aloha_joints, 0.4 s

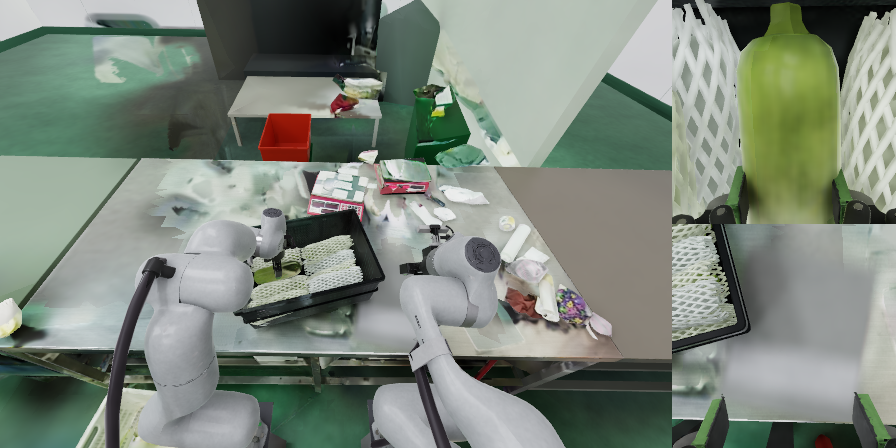R joints -2 -62 -8 -161 -3 126 -6, 352 -310 389, 46 2 -89, 1 -100 -1, 88. L joints -5 23 -3 -120 8 137 -119, 551 195 76, -9 9 -99, 96 28 -6, 57. Camera -89 -26 1099, 67 -3 -74, -3 -100 2
[-0.088, 0.394, -0.050, -2.103, 0.134, 2.394, -2.080, 0.65, -0.035, -1.078, -0.133, -2.802, -0.054, 2.196, -0.108, 1.00]

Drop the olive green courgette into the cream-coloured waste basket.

[-0.079, 0.193, -0.063, -2.062, 0.090, 2.168, -2.034, 0.19, -0.035, -1.078, -0.133, -2.802, -0.054, 2.196, -0.108, 1.00]
